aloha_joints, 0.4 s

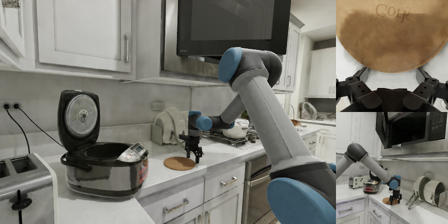R joints -203 -51 91 -130 -90 -104, 669 -137 10, 0 0 -100, 99 -16 0, 85. Camera -21 568 393, 80 -59 -9, -59 -81 3
[-3.541, -0.891, 1.580, -2.260, -1.570, -1.811, 1.00]

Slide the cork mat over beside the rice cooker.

[-3.536, -0.896, 1.579, -2.251, -1.570, -1.810, 1.00]
